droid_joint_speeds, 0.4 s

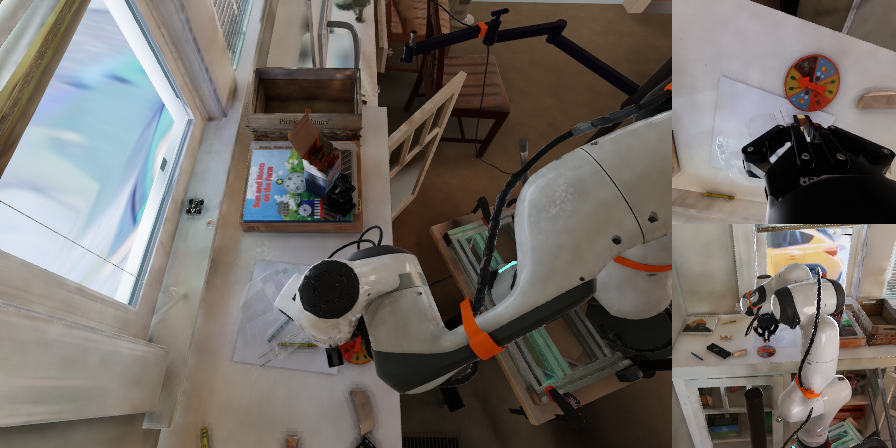R joints -2 1 -3 -127 0 130 1, 534 -43 31, 1 0 -100, 12 99 0, 16. Camera 555 57 744, -15 -42 -89, -94 33 0

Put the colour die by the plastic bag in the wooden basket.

[-0.13, -0.36, -0.11, 0.16, -0.07, -0.52, 0.23, 1.00]
